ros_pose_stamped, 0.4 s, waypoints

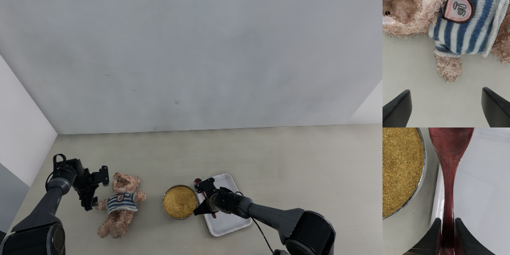R 237 -110 96, 32 11 -94, 39 -92 3, 12. L 268 349 145, 6 0 -100, -94 -33 -5, 69. Camera -98 -16 927, 68 -3 -73, -4 -100 1
right_pose: {position: {x: 0.2366, y: -0.1102, z: 0.0955}, orientation: {x: -0.965, y: -0.198, z: -0.170, w: 0.021}}
right_gripper: {position: 0.0117}
left_pose: {position: {x: 0.2681, y: 0.3495, z: 0.1450}, orientation: {x: -0.815, y: 0.579, z: -0.024, w: 0.017}}
left_gripper: {position: 0.0688}

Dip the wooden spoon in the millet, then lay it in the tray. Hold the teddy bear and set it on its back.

right_pose: {position: {x: 0.2387, y: -0.1374, z: 0.0528}, orientation: {x: -0.976, y: -0.154, z: -0.154, w: 0.011}}
right_gripper: {position: 0.0000}
left_pose: {position: {x: 0.2678, y: 0.3496, z: 0.1457}, orientation: {x: -0.815, y: 0.579, z: -0.023, w: 0.016}}
left_gripper: {position: 0.0700}
